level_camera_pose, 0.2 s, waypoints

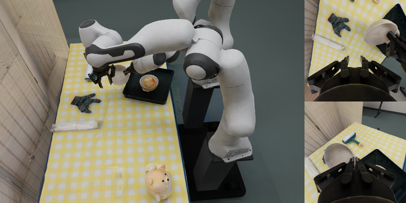R -139 931 948, -52 71 47, 72 7 69, 5. L -236 877 805, 8 99 -7, 87 -3 49, 40. Camera 1142, 0 79 62, 100 0 0
R465733487448571547572507569005 L441719451508599493587497549040

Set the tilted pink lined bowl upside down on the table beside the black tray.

R464736477438558553569510571000 L442719453511599497588492547040
